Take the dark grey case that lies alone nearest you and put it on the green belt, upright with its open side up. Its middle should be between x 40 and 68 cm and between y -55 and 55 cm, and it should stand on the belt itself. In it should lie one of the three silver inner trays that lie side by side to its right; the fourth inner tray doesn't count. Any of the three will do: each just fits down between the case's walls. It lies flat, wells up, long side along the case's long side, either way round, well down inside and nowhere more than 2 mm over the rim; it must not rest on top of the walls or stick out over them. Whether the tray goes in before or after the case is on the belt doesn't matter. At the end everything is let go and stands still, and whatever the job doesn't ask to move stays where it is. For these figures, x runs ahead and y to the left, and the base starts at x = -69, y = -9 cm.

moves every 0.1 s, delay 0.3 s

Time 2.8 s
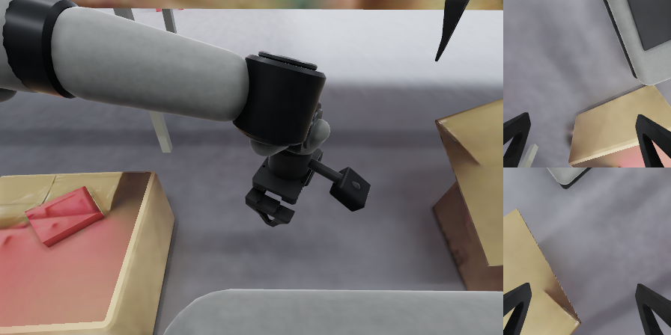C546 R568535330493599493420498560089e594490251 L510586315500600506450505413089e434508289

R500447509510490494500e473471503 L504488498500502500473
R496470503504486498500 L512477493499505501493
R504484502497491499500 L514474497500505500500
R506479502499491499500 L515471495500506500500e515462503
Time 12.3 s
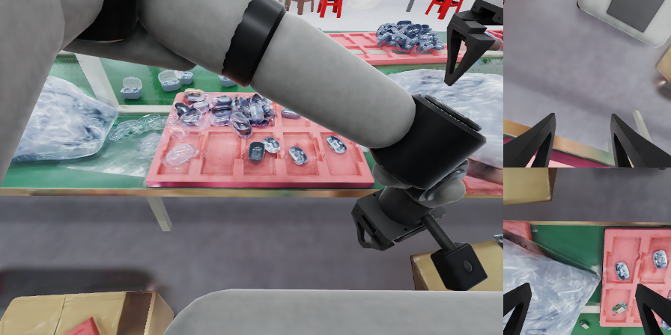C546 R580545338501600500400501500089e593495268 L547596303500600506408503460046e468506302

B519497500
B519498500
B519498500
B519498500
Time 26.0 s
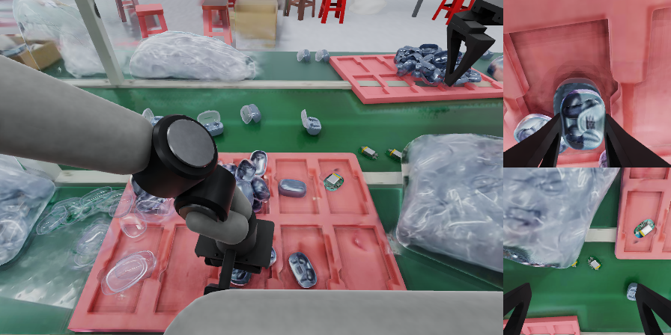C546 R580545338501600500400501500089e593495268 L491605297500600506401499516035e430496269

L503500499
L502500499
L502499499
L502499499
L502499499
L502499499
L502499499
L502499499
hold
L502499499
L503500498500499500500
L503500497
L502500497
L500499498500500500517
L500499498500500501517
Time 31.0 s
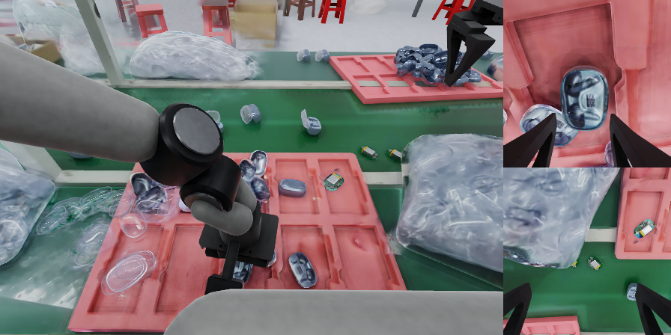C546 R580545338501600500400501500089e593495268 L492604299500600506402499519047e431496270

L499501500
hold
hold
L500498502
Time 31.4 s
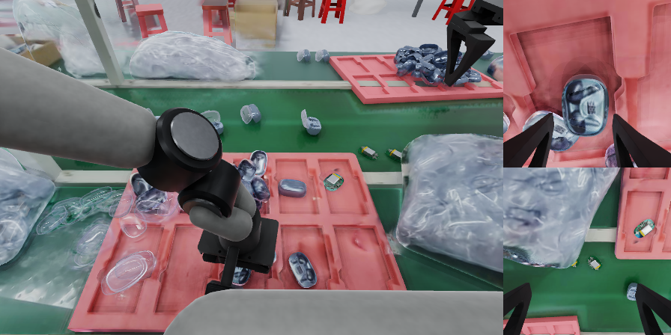C546 R580545338501600500400501500089e593495268 L492604297500600506402499519049e430496269

L500498502
L501499501
L501499501
hold
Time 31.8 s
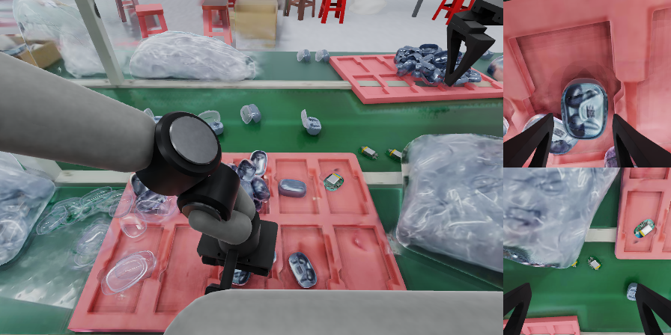C546 R580545338501600500400501500089e593495268 L492604296500600506402499519049e430496269

L499503499
L498508497
L499509497
L502508498
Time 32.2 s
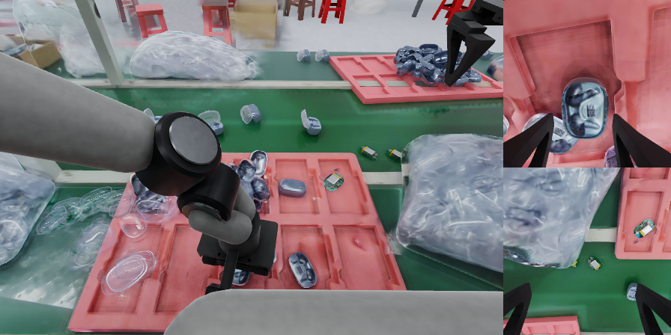C546 R580545338501600500400501500089e593495268 L491604296500600507402498519049e430496269

L503505499499501499495
L501503499499500499495
L500501500499500499492
L500500501500500500492
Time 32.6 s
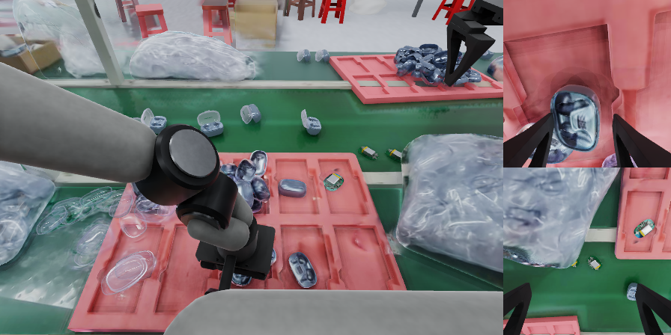C546 R580545338501600500400501500089e593495268 L491607296499600507402498519049e430497270

L500500501500500500492
L500500500500500500492
L500500500500500500492
L500500501500500500492
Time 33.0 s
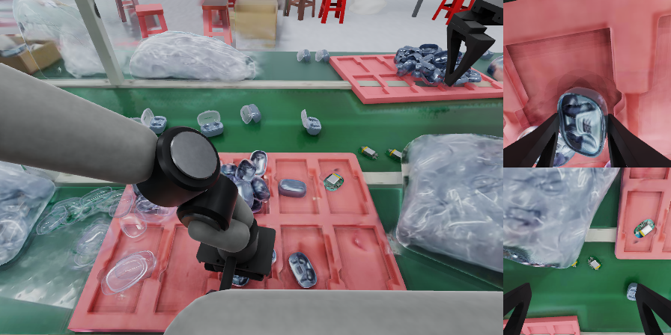C546 R580545338501600500400501500089e593495268 L491607296500600507402498519039e430498271

L500500501500500500495
L501500500500500500492
L501500500500500500495
L500500501500500499495
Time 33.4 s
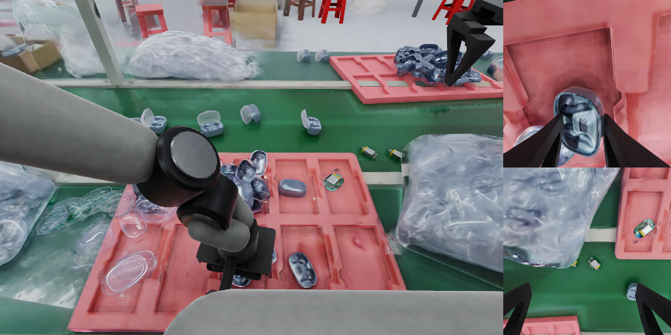C546 R580545338501600500400501500089e593495268 L491607296500600507402498519033e430498271

L500493501500500500506
L500486500
L501476504
L502470509500500499492
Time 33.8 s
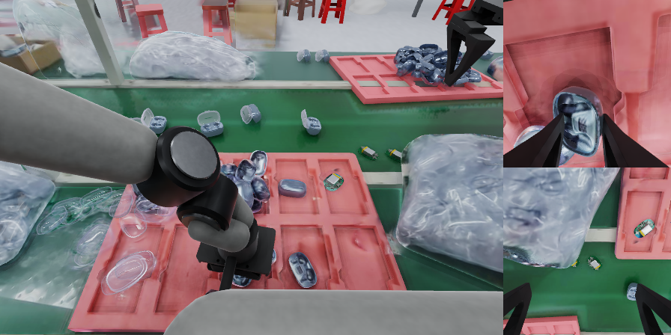C546 R580545338501600500400501500089e593495268 L491607296500600507402498519031e430497270

L502469518501499499495
L501470524501499500492
L501474528501499500492
L501478525500499500492
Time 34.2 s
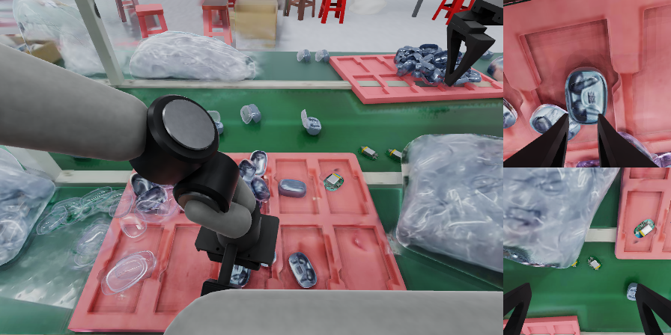C546 R580545338501600500400501500089e593495268 L492599297500600506402499520022e430495265

L501488514500499501494
L502495504500500500495
L502499499499501500495
L502499499499500500495
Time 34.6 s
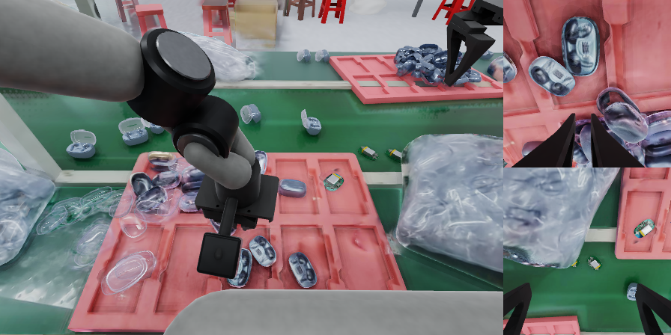C546 R580545338501600500400501500089e593495268 L492590307500600507402499518011e431493264

L502499499
L501499499
hold
hold
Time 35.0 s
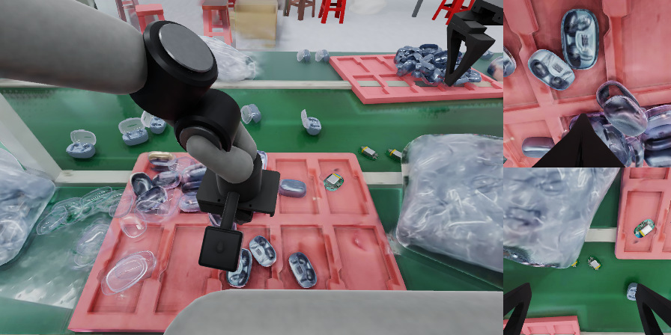C546 R580545338501600500400501500089e593495268 L492589307500600507402499518000e431492265

hold
hold
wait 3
L499505493500500500540
L498511485500500500540
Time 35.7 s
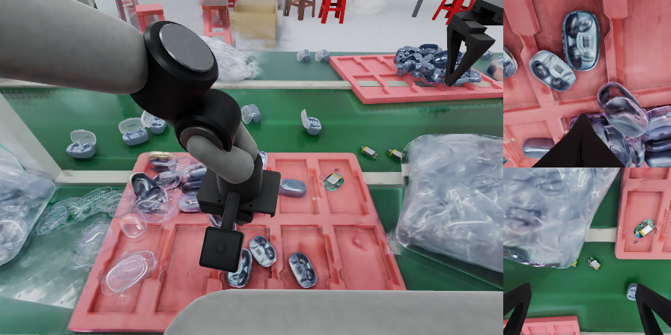C546 R580545338501600500400501500089e593495268 L492589307500600506402499518000e431492265

L498516479500500499540
L497515482501499499521
L498512487501499499508
L500511491
L500511495
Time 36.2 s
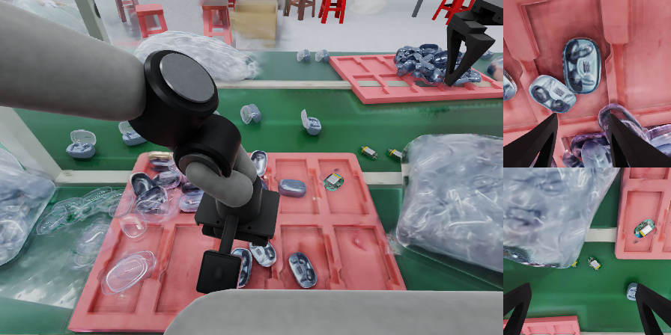C546 R580545338501600500400501500089e593495268 L491594300499600506402498519045e430493264

L500511495
L501509495
L502507496
L502506497
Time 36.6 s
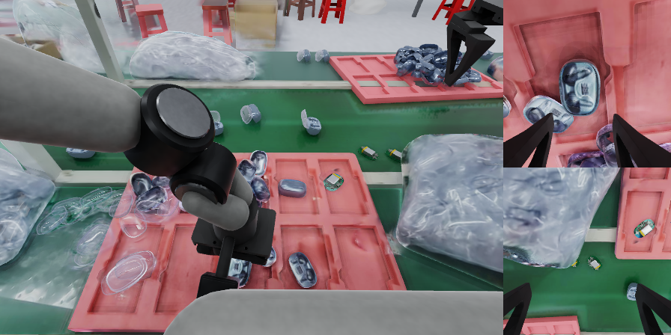C546 R580545338501600500400501500089e593495268 L490599297499600506402497517049e429494264

L502506499
L502506499
L502506499
L501506500
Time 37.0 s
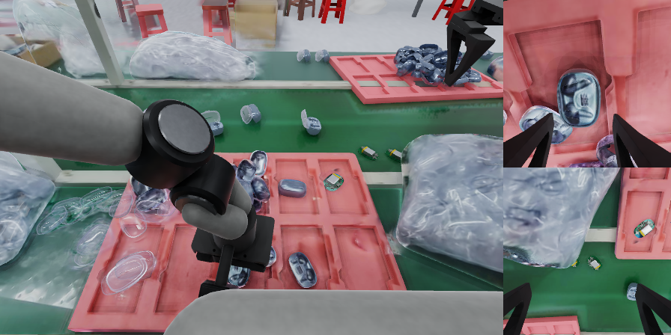C546 R580545338501600500400501500089e593495268 L490601296499600506402498517049e429495265

L501504500
L502502500
hold
hold
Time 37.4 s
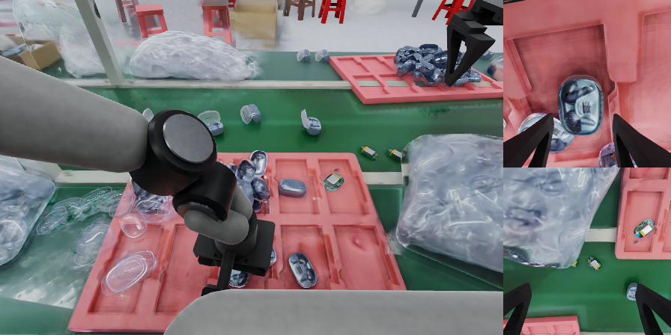C546 R580545338501600500400501500089e593495268 L490603296499600506402498518049e430496267

hold
hold
hold
hold
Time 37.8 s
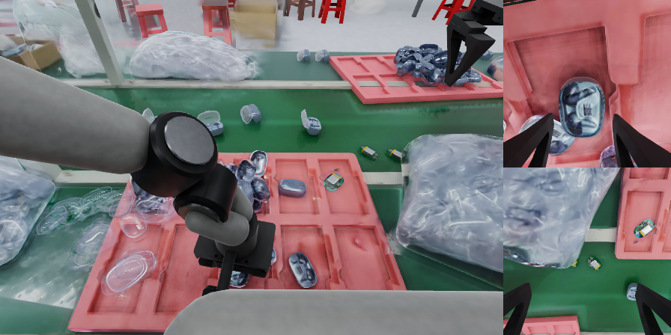C546 R580545338501600500400501500089e593495268 L491604295499600506402498518049e430496267

hold
L500502500
L500505500
L500506500
L500505501
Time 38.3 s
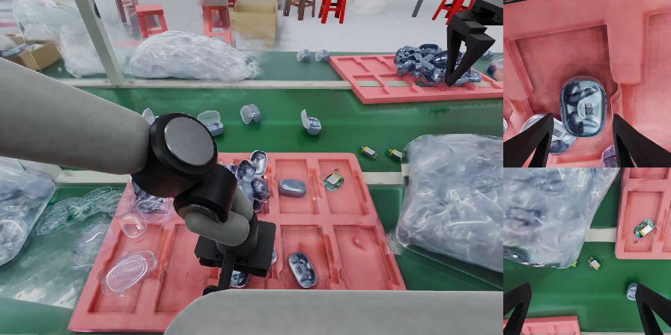C546 R580545338501600500400501500089e593495268 L491604296500600506402499518049e430496268

L500504501
L500505501
L500504500
L500502500500499500495e496504501
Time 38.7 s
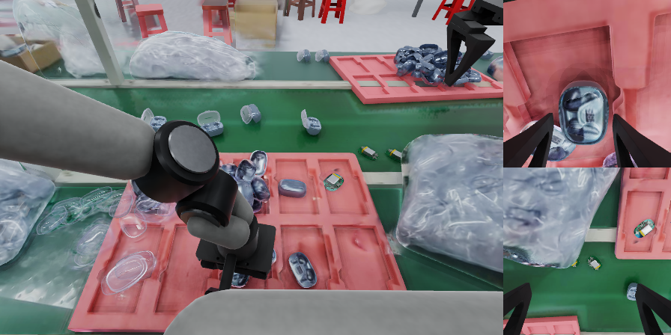C546 R580545338501600500400501500089e593495268 L491606296500600506402499518049e430497270

L500500500500499499495e496503499
L499499501501499500491
L500497502501500500491
L500497501501500500491
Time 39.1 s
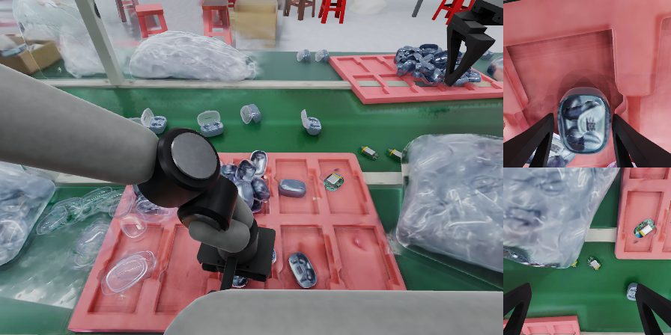C546 R580545338501600500400501500089e593495268 L491608295500600506402499518047e430498271

L499498501500500500491
L500498501500500500495
L500497501500500500495
L500497500500500500495
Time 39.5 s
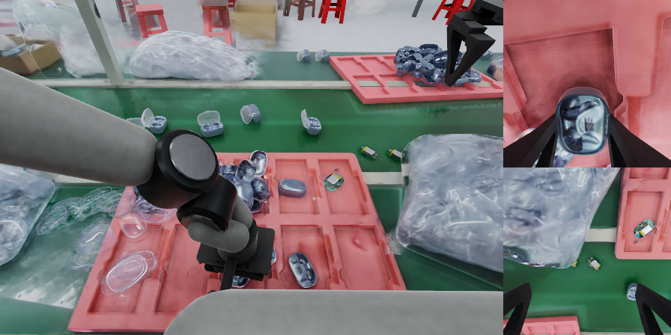C546 R580545338501600500400501500089e593495268 L491608296500600506401499517040e429499271

L500498500500500500506
L500498501
L500498501
L500497501
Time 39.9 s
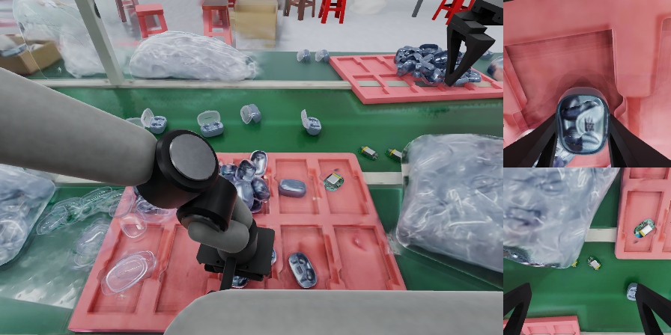C546 R580545338501600500400501500089e593495268 L491608296500600506402499517040e429499271

L500497501
L500498501
L500498501
L500498501
L500498501
L500498501
L500498501
L500498501
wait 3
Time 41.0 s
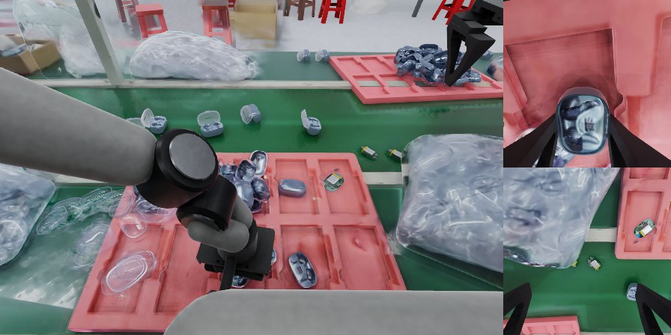C546 R580545338501600500400501500089e593495268 L491608296500600506402499517040e429499271

hold
L500492500
L500485500
L500476504
L500472506
L501470515
L500471522
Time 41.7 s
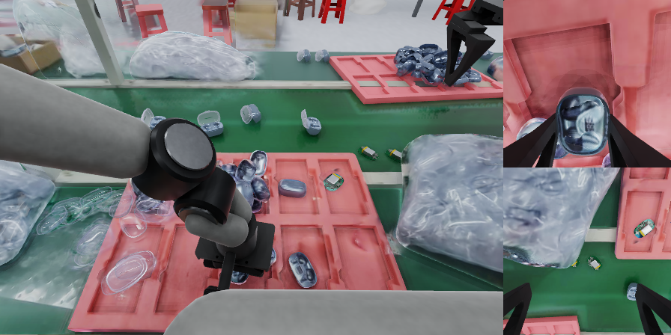C546 R580545338501600500400501500089e593495268 L491604296501600506402500518040e429497268

L499475527
L500480524
L501490512
L501497503
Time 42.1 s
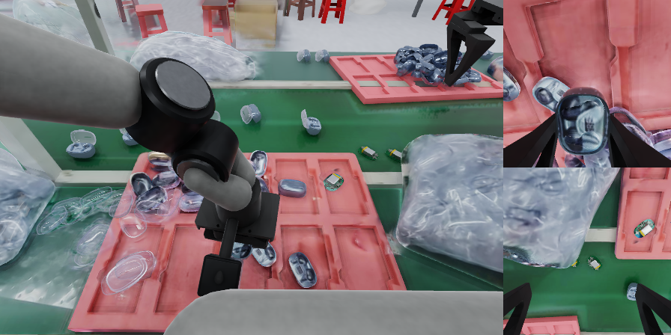C546 R580545338501600500400501500089e593495268 L492593302501600506402500518040e429494264

L500500498
L500500498
L500501498
L500501498
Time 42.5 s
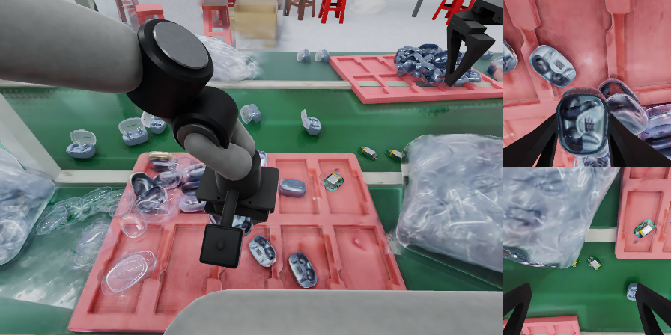C546 R580545338501600500400501500089e593495268 L492589308501600507401500517040e430493265

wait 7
L501497513500496500500
L502494527500492500500
L504493539501488500500
L505496537500487499500
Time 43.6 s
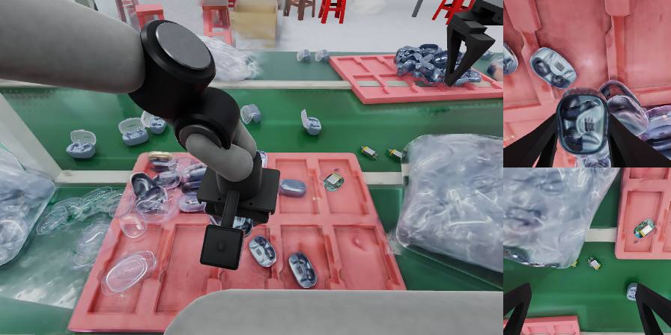C546 R580545338501600500400501500089e593495268 L492589307501600506401500517040e431493266

L505499527499490499500
L504499529499488499500
L506500533499485499500
L504500526500488500500
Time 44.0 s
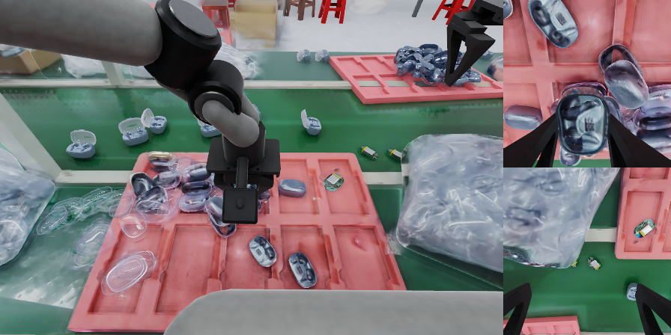C546 R580545338501600500400501500089e593495268 L493587321500600506400500501040e434494272

L505501523499488500500
L506501529498485499500
L505500539500481498500
L505501534499481499500
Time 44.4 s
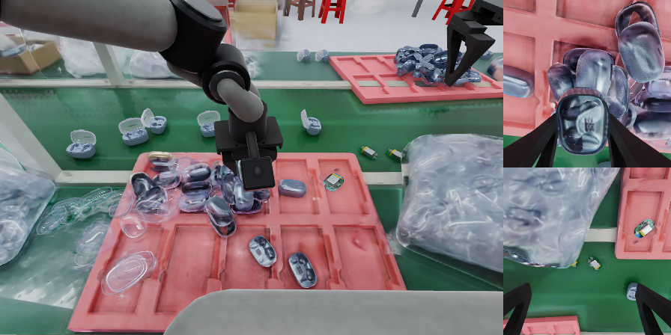C546 R580545338501600500400501500089e593495268 L495586332499600505402500482040e436496278

L506502533498482499500
L507501535499482499500e507516522
L506502535499482499500e507517522
L506504534498483498500
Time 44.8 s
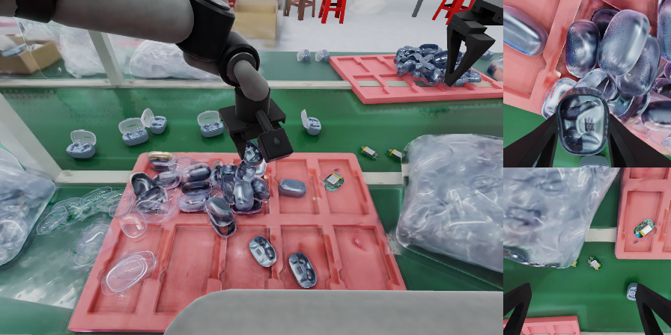C546 R580545338501600500400501500089e593495268 L496586346498600504409500458040e440499285

L504504523499489499500
L505503523499491499500
L506502529498488499500
L505501532499487499500
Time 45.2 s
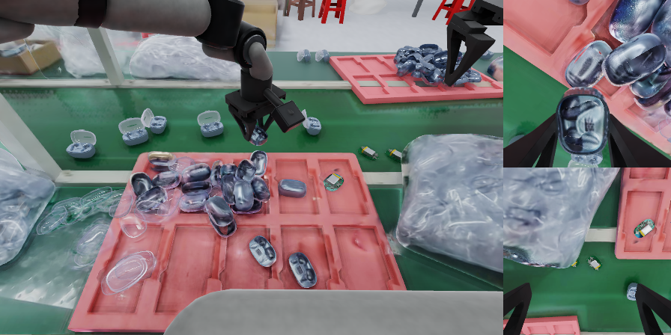C546 R580545338501600500400501500089e593495268 L498586360499600503423501437040e444505293

L506508528499492499500
L507514530499494499500
L506517533500494499500
L504526523
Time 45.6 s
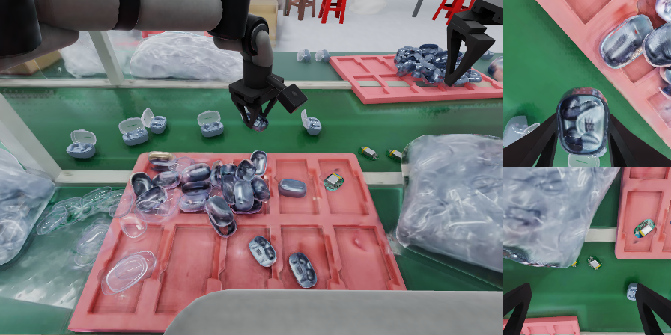C546 R580545338501600500400501500089e593495268 L499586372499600502433501425040e450509299

L504531512
L504531507
L503518507
L502514506
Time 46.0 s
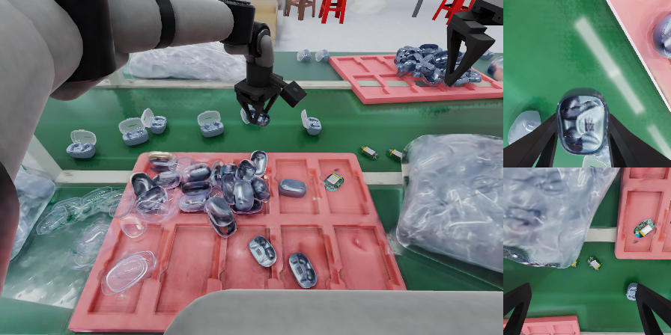C546 R580545338501600500400501500089e593495268 L500594382499600501439500421040e457517306

L501514505
L501516503
L501514503
L500511503
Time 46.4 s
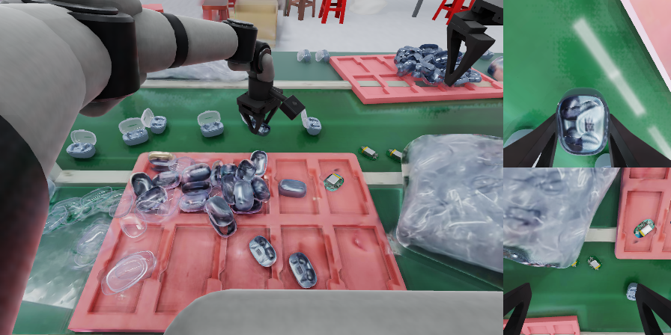C546 R580545338501600500400501500089e593495268 L501601384499600500438500421040e460522308

L501506503
L501505503
L500506503
L500507502
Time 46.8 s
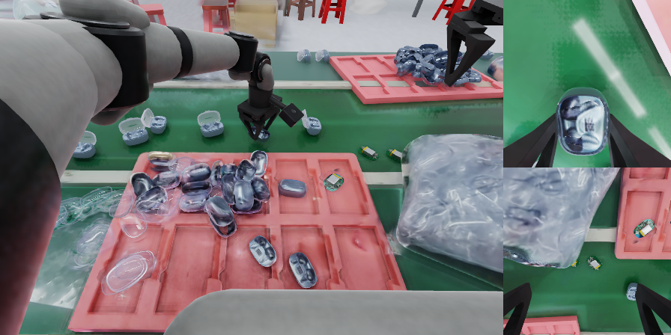C546 R580545338501600500400501500089e593495268 L501606384499600500438499421040e461525309

L500507502
L500507502
L500505502
L500503502
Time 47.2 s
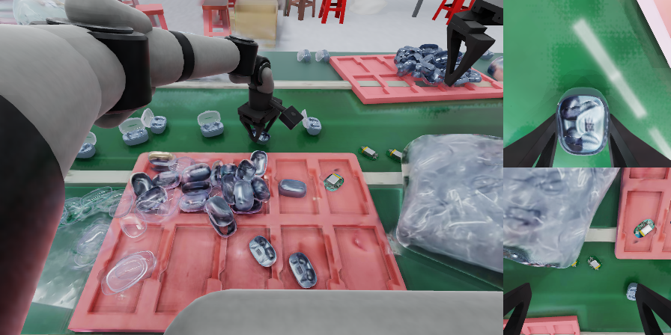C546 R580545338501600500400501500089e593495268 L501608384500600500438500421040e461526309

L499502503
L499502503
L500502502
L500501502
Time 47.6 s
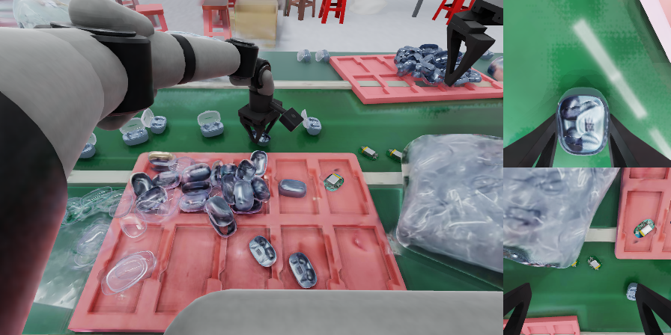C546 R580545338501600500400501500089e593495268 L502609384500600500438500421040e461527309

L500501502
L500501502
L500501502
L500501502
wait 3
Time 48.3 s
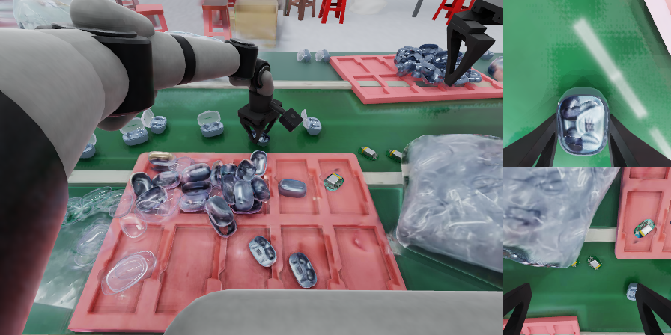C546 R580545338501600500400501500089e593495268 L501609385500600500438500421040e461527309

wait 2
L500499500500500500518
L500499500500500500518
L500499500500500500512
hold
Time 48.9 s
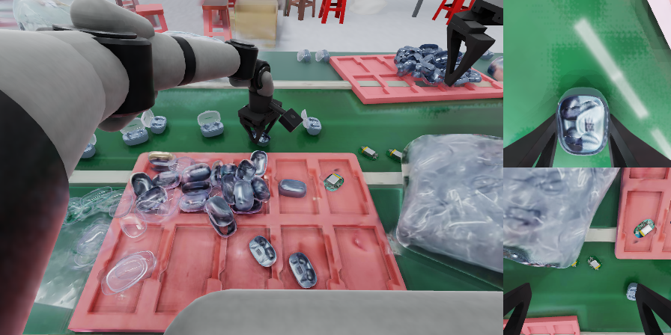C546 R580545338501600500400501500089e593495268 L502610385500600501438501421043e461527309

hold
hold
hold
L500487499
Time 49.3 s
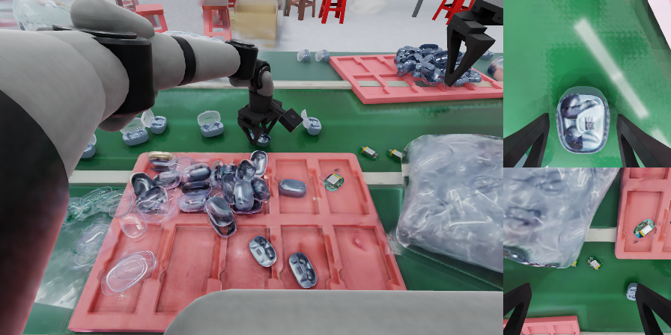C546 R580545338501600500400501500089e593495268 L502610385500600501438501421056e461527309

L500475499
L499461492
L497454485
L495460480
L493469479
L493484486
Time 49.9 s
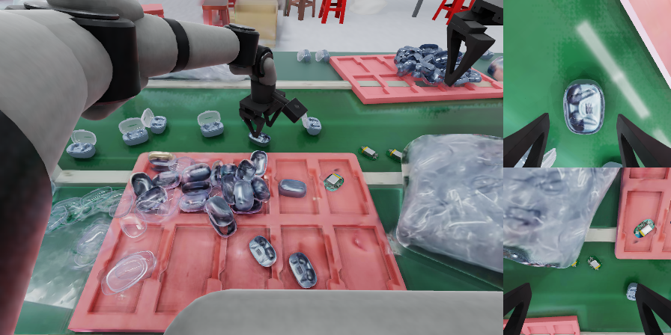C546 R580545338501600500400501500089e593495268 L503600382502600501437502422056e459522308

L494493496
L495500498
L496501498
L496501498
